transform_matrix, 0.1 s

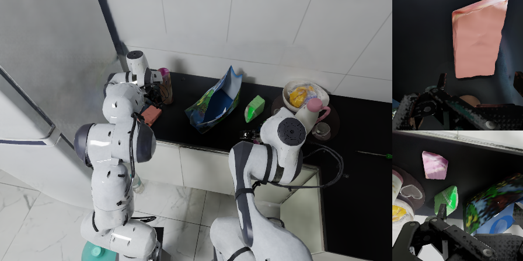R 349 -266 312, 49 0 -87, -3 100 -1, 88. L 661 217 99, 4 -1 -100, 52 86 1, 87. Camera -121 -50 1087, 53 2 -85, 2 -100 -1
right matrix: -0.869 -0.029 0.494 0.349 -0.031 1.000 0.004 -0.266 -0.494 -0.012 -0.869 0.312; gripper: 0.088
left matrix: -0.856 0.516 0.045 0.661 0.516 0.857 -0.012 0.217 -0.045 0.013 -0.999 0.099; gripper: 0.087

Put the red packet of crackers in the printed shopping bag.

left matrix: -0.852 0.523 0.035 0.669 0.523 0.852 -0.012 0.216 -0.036 0.007 -0.999 0.090
